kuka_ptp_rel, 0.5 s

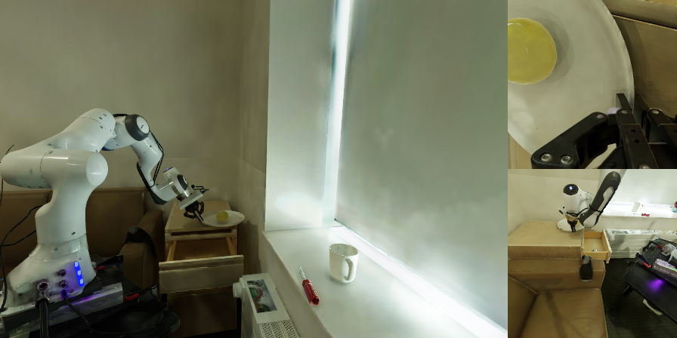R joints 40 58 -21 -90 -25 163 -10, 710 253 23, 44 -22 -87, -78 40 -49, 10. Camera -201 -843 520, 78 61 -14, 62 -79 2

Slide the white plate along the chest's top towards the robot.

PTP_REL {A1 4.48, A2 2.74, A3 0.03, A4 6.70, A5 2.55, A6 -8.79, A7 6.18}
GRIP(0.1)
